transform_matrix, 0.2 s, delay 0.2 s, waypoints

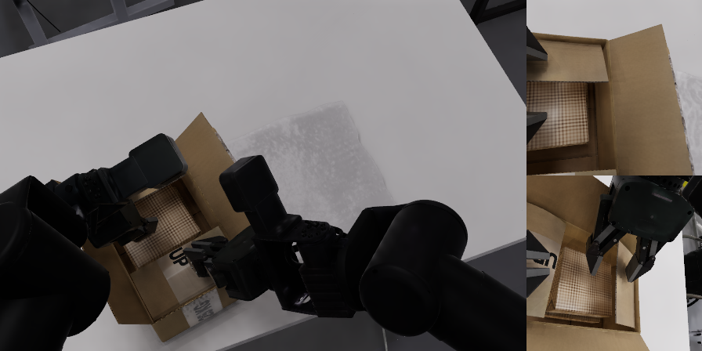R 422 59 139, 48 58 -66, 50 -80 -34, 9. L 520 121 120, 33 -31 -89, -94 -22 -27, 51. Camera 144 62 926, 41 -13 -90, -30 -95 0
right matrix: 0.721 0.496 0.484 0.422 0.163 -0.800 0.577 0.059 0.673 -0.337 -0.658 0.139; gripper: 0.009
left matrix: 0.117 -0.937 0.329 0.520 -0.924 -0.224 -0.311 0.121 0.365 -0.268 -0.892 0.120; gripper: 0.051

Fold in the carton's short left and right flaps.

right matrix: 0.722 0.511 0.467 0.425 0.182 -0.791 0.585 0.060 0.668 -0.337 -0.663 0.127; gripper: 0.008
left matrix: 0.126 -0.935 0.332 0.516 -0.926 -0.230 -0.299 0.121 0.356 -0.270 -0.895 0.102; gripper: 0.050
